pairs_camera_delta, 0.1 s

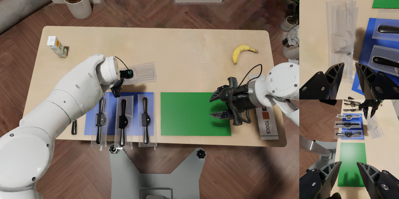R 220 26 643, -46 26 85, 1 -96 29, 41. L -139 -78 830, 4 5 100, 19 98 -5, 28. Camera 854, -1 -29 -96

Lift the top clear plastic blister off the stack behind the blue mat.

R: grip=+1 | L: position x=+1 y=+0 z=+5 rotation rx=+0.1 ry=+0.2 rz=-0.1 grip=-1
